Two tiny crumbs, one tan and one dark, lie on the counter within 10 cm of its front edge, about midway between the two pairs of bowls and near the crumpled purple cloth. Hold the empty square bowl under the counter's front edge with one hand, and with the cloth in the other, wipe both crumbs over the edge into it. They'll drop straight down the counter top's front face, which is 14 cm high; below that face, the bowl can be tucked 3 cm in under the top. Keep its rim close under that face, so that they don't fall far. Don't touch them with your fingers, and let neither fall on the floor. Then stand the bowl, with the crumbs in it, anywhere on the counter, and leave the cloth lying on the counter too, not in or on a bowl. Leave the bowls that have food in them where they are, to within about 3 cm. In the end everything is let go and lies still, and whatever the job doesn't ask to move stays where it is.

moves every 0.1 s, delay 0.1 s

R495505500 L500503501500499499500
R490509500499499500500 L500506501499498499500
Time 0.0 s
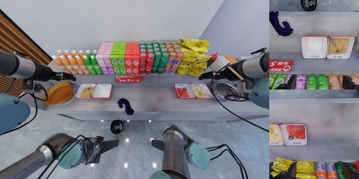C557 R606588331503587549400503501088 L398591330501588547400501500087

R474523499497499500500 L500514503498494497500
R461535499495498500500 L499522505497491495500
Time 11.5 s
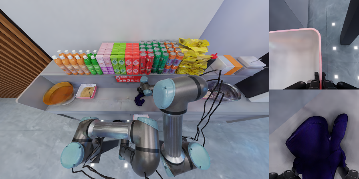C557 R522721375500600500577500437078 L520766277525594522501522403006

L496499506
L497500503
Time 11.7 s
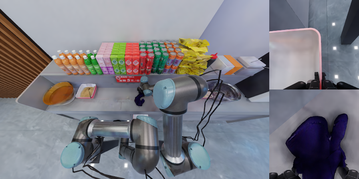C557 R522721375500600500577500437078 L519766279525594522501522403006

L498500502
hold
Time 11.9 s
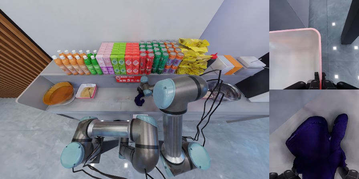C557 R522721375500600500577500437078 L519765279525594522501522403006

hold
hold
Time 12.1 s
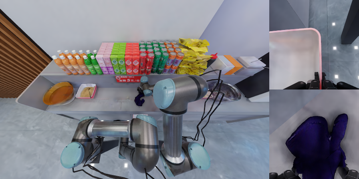C557 R522721375500600500577500437078 L519766279525594522501522403006

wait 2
R500499494
R500499489
R500499479
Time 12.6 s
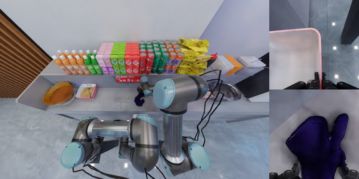C557 R522721374500600500577500437078 L519766279525594522501522403006

R499498472
R498499466
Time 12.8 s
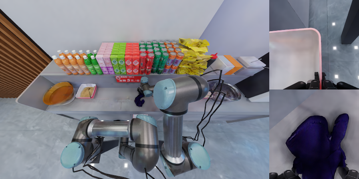C557 R522721371500600500577500436078 L519766279525594522501522403006

R498499462
R498499460
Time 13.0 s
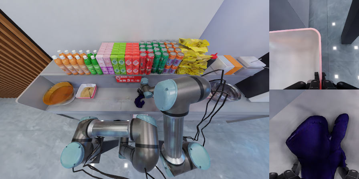C557 R522721367500600500577500436078 L519766279525594522501522403006

R498499459
R499499460
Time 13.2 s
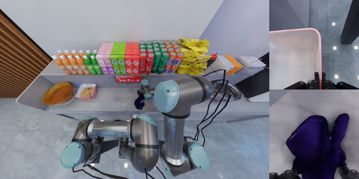C557 R522721362500600500577500436078 L519766279525594522501522403006

R499499460
R499499467
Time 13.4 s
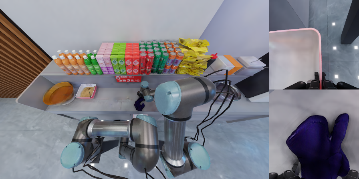C557 R522721357500600500577500436078 L519766279525594522501522403006

R499499473
R499498482
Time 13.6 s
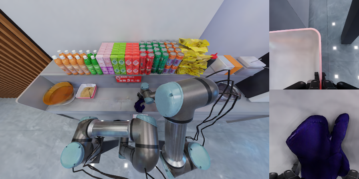C557 R522721353500600500577500436078 L519766279525594522501522403006

R499498489
R499498495
